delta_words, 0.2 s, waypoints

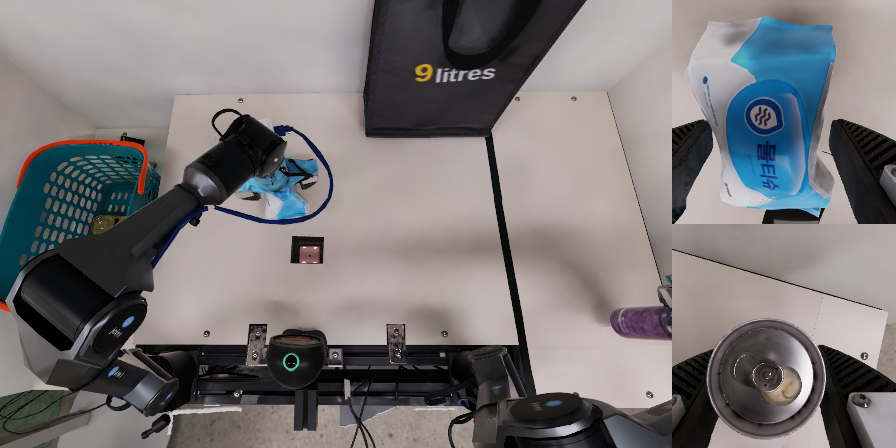R 540 530 -3, 51 85 15, 29 0 -96, 57. L -122 614 263, -5 99 17, 97 1 24, 84. Camera 827, -1 96 29, 100 1 0

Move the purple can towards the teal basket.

R left 39 down 6 away 15 ccw 7 tipleft 1 close 11 L left 32 up 4 near 9 cw 3 close 11
